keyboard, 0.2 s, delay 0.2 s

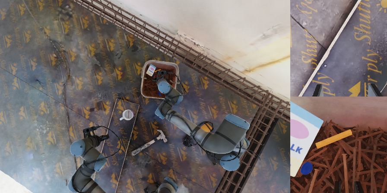R 125 1222 258, 1 92 40, 100 1 -5, 19. L -299 1069 -201, 16 99 2, 94 -15 30, 60. Camera 1281, 0 100 9, 100 0 0

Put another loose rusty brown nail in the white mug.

R> f1 x19
